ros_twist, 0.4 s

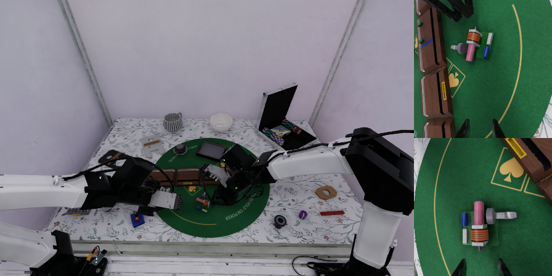R 216 -19 49, 2 58 -81, 87 -41 -27, 30. L 188 135 77, 33 -58 -75, -86 15 -49, 21. Camera -167 -1 655, 76 2 -65, 2 -100 0

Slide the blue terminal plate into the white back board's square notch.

right_twist: {linear: {x: -0.002, y: -0.002, z: -0.001}, angular: {x: 0.00, y: 0.01, z: 0.01}}
right_gripper: {position: 0.030}
left_twist: {linear: {x: -0.008, y: 0.027, z: 0.006}, angular: {x: 0.04, y: 0.13, z: 0.15}}
left_gripper: {position: 0.021}
